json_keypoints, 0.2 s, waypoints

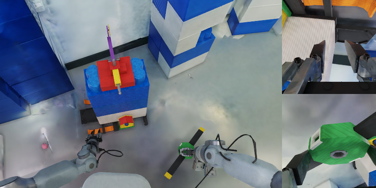R 299 -290 304, 24 24 -94, -11 97 22, 82. L 428 203 126, 73 0 -69, -17 97 -18, 30. Camera 52 -42 1570, 40 0 -92, 4 -100 2
{"right": {"points": [270.3, -318.3, 417.2, 304.3, -339.3, 293.1, 293.4, -240.5, 315.2]}, "left": {"points": [340.8, 202.7, 208.5, 423.7, 227.5, 121.7, 432.3, 178.5, 130.6]}}

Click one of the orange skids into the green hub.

{"right": {"points": [276.8, -295.2, 423.0, 311.9, -313.2, 301.0, 295.4, -226.2, 316.6]}, "left": {"points": [359.3, 226.5, 207.0, 440.5, 251.2, 118.6, 450.3, 203.4, 128.2]}}
